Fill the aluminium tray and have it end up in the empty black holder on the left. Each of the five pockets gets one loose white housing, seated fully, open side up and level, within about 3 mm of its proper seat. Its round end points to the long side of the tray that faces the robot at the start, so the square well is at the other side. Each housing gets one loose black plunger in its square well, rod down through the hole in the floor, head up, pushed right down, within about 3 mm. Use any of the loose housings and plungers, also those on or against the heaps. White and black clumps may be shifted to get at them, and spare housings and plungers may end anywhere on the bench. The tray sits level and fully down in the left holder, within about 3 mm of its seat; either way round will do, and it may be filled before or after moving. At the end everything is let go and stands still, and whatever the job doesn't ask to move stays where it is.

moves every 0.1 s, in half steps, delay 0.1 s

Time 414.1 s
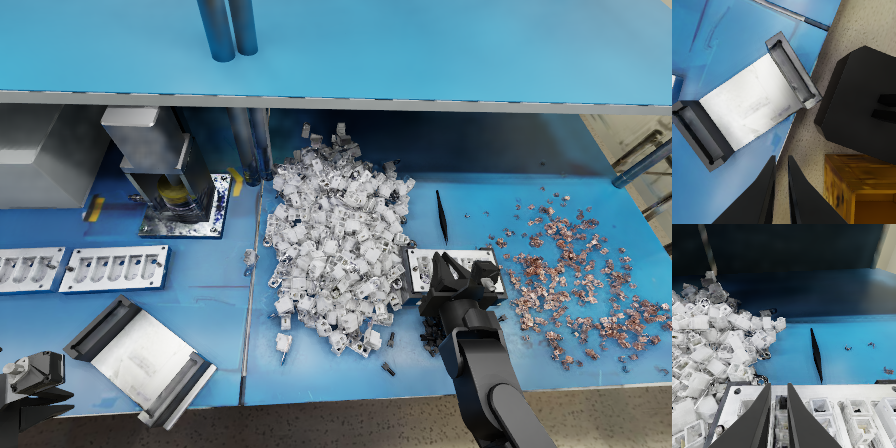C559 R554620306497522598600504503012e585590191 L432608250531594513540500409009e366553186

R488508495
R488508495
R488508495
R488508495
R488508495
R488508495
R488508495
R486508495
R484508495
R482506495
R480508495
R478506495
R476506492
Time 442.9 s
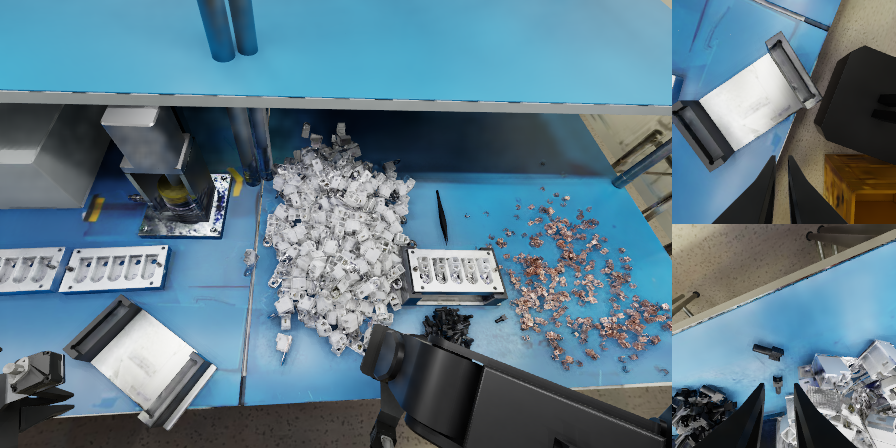C559 R532633267505597522406497535022e574535227 L432608250531594513540500409009e366553186

R500524496
R500522496
R498520494
R498518494
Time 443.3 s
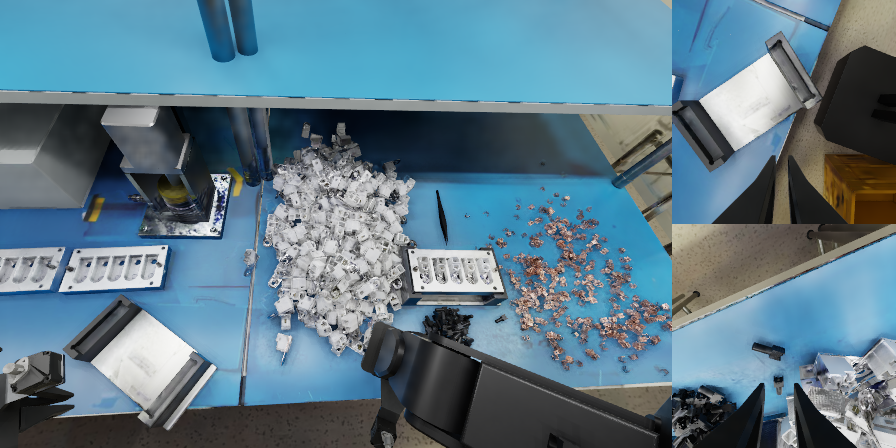C559 R532633268505597522406497535022e573535228 L432608250531594513540500409009e366553186

R498518494
R498518494
R498514494
R500506498
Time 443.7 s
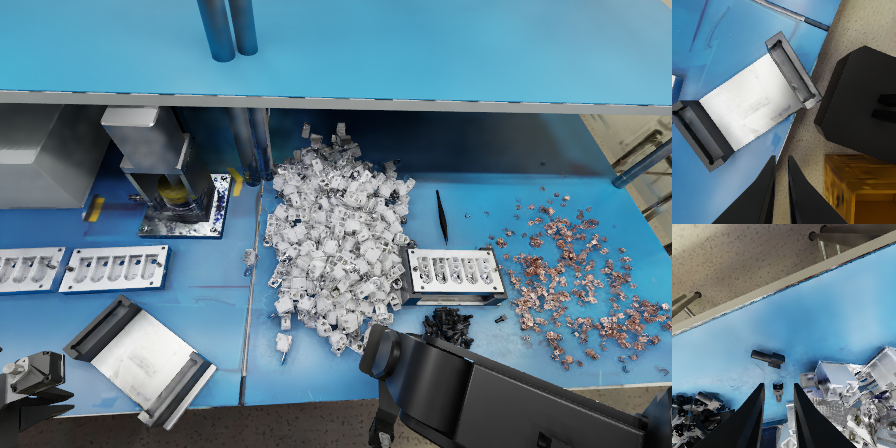C559 R531635267506598521406498534022e572536228 L432608250531594513540500409009e366553186

hold
hold
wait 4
R500500502
R502500504
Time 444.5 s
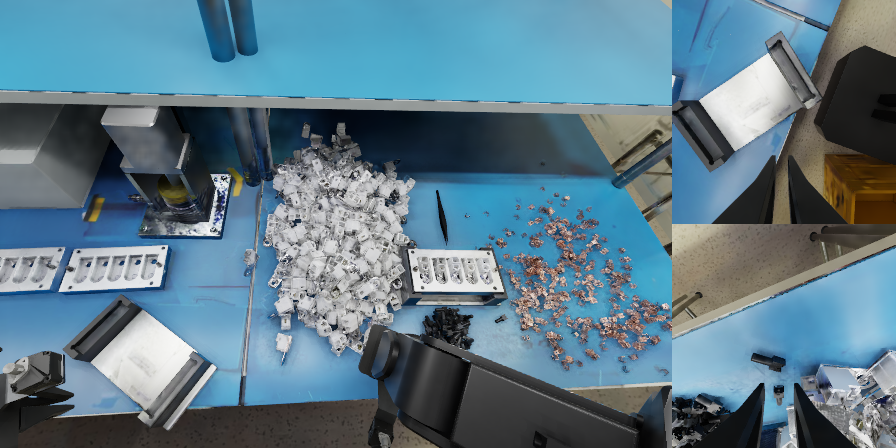C559 R531636267506598521406499534022e572536228 L432608250531594513540500409009e366553186

R504502504500498498500
R508504507
R506506506500498500500
R508506507
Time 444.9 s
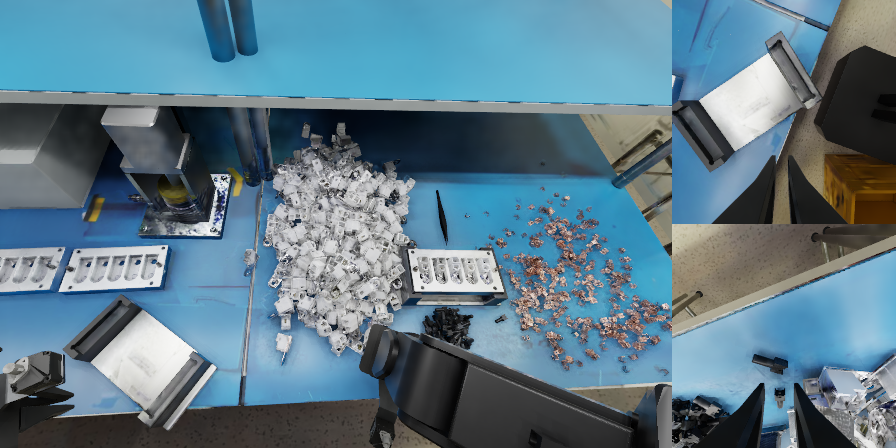C559 R532637268506598521406499533022e571536228 L432608250531594513540500409009e366553186

R508506507
R505506508
R504504506e504512496
R502504504e506512496
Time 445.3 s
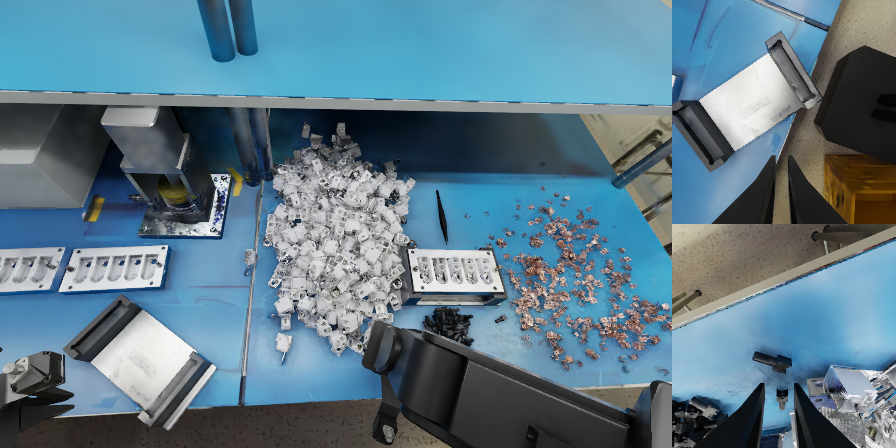C559 R534638269508597521405501532022e571537228 L432608250531594513540500409009e366553186

R496502500
R498496502
R498498502
R498498502
R498498502
hold
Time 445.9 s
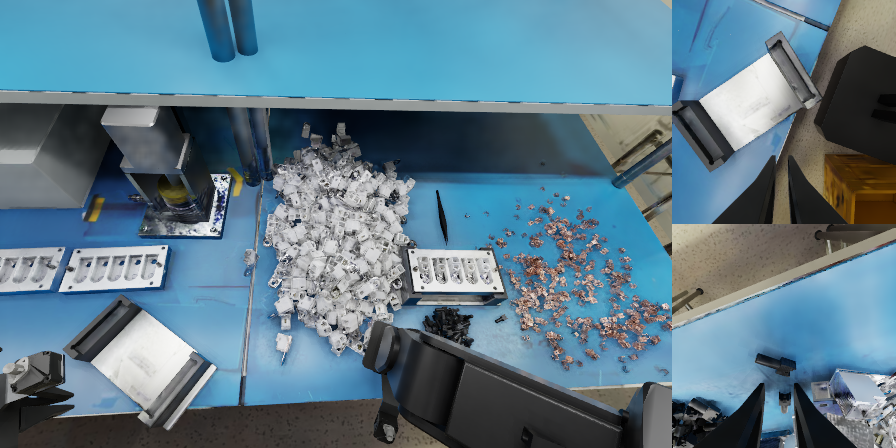C559 R533639269507598520405500532022e571538228 L432608250531594513540500409009e366553186

hold
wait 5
R500496502
R502494504
R502494506
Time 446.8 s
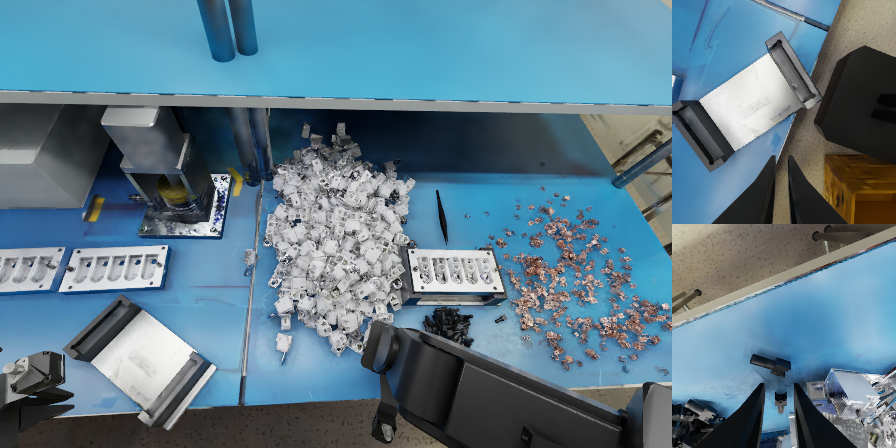C559 R533639269507598520405500532022e571538228 L432608250531594513540500409009e366553186

R504496506
R505498510
R507498513
R500500500500500500500
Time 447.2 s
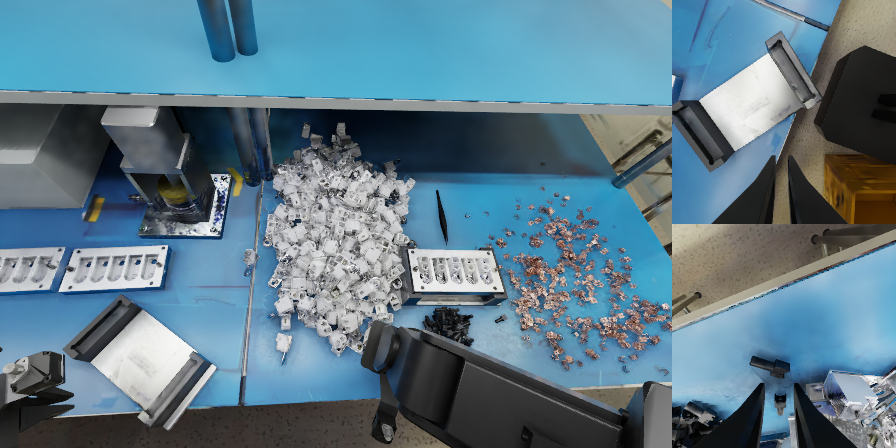C559 R533639269506598519405499533022e571538228 L432608250531594513540500409009e366553186

R500500500
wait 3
R502496502
R504494500
R504492500
R502490500
R502488506
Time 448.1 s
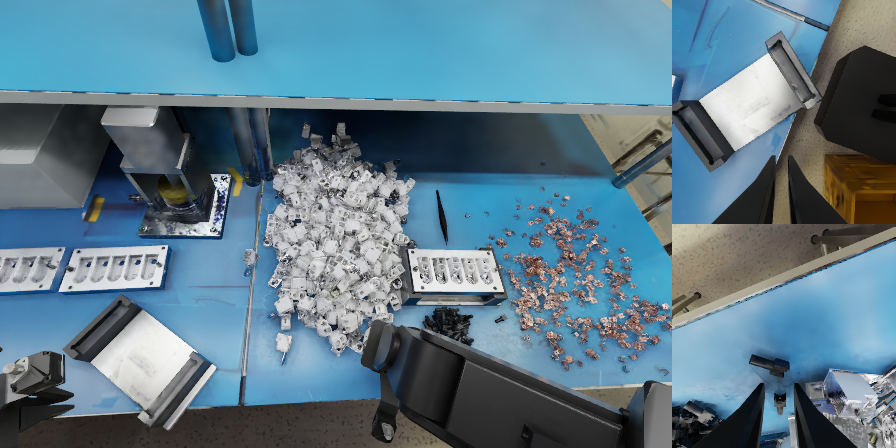C559 R533638269506598519405499533022e571538228 L432608250531594513540500409009e366553186

R502490506
R504492506
R502494504
R502496504
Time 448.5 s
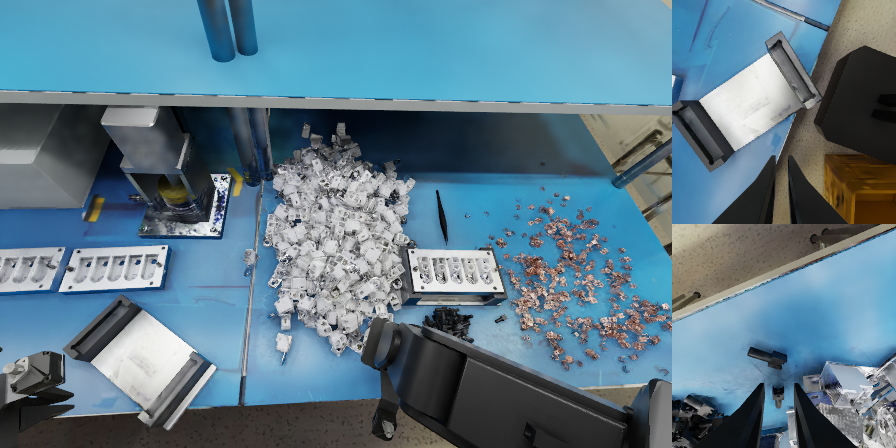C559 R532637270505598519405499533022e571537228 L432608250531594513540500409009e366553186

R502496504
R502494504
R504494504
R502496504
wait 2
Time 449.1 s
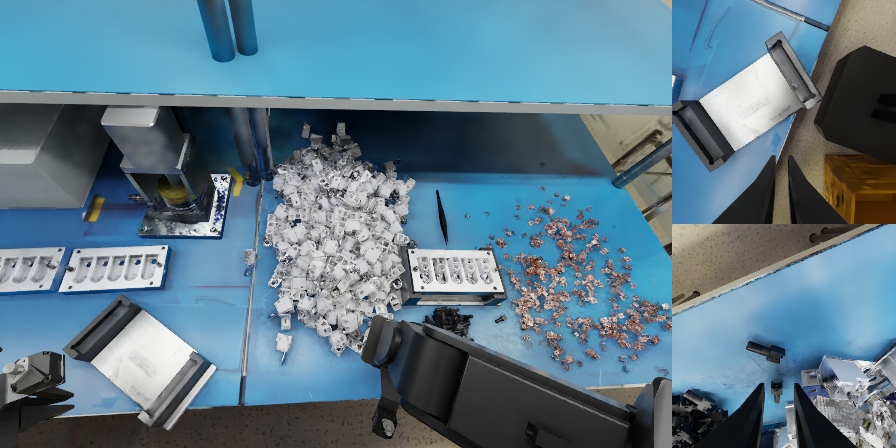C559 R533637270505598519405499533022e571537228 L432608250531594513540500409009e366553186

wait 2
R502504496
R502504496
R504506494
R506508494
R506510494
R510510495
R508510497
R504512496
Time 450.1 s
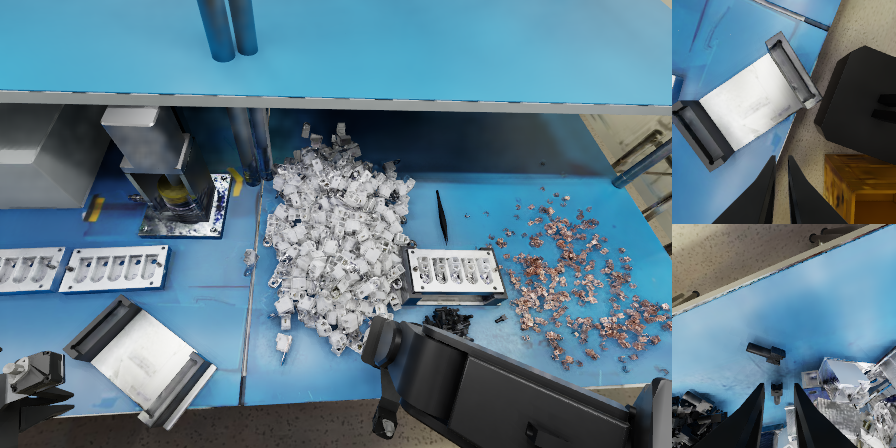C559 R532637270505598519405498532022e571537228 L432608250531594513540500409009e366553186

R504514496
R504516494
R503516492
R505516492
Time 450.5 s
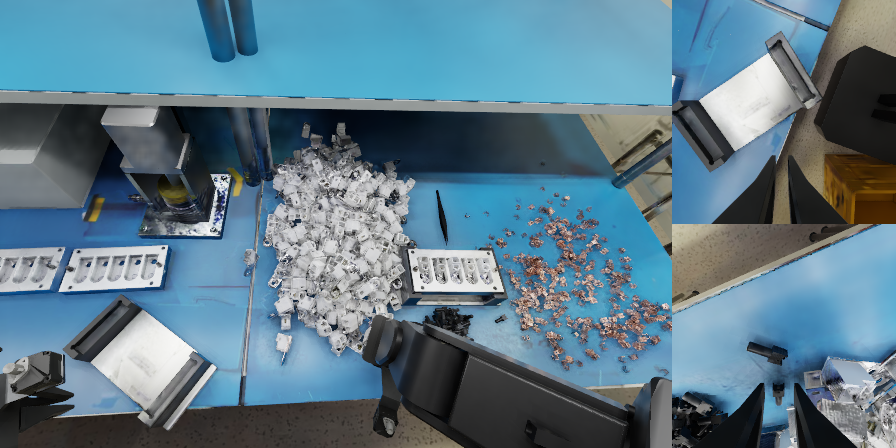C559 R533638271505598520406498533022e571537228 L432608250531594513540500409009e366553186

R503516492
R502516494
R502516494
R504516494e506518496
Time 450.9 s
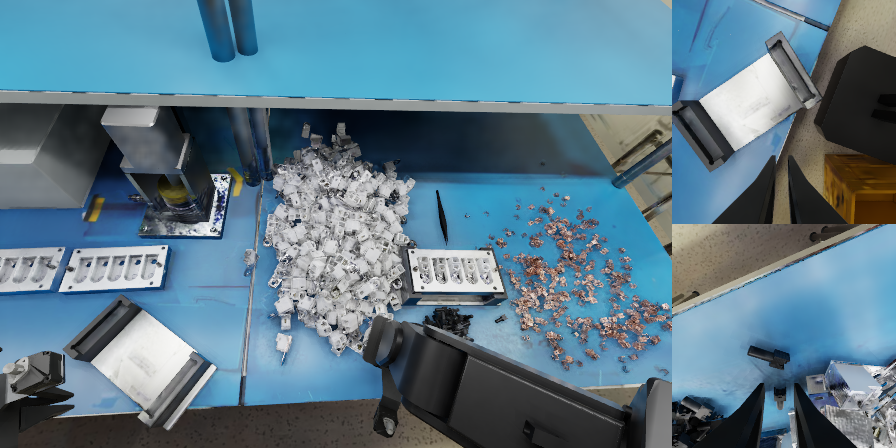C559 R533638271505598520406498533022e571538228 L432608250531594513540500409009e366553186

R503514492e506518494
R499516488
R500500500500500500500
hold
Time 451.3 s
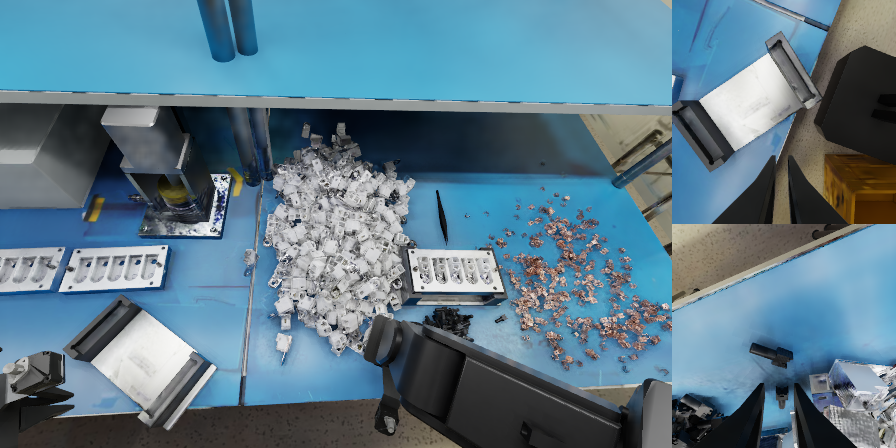C559 R534639271506598520405499532022e571539228 L432608250531594513540500409009e366553186

hold
hold
hold
R498502500500500500485
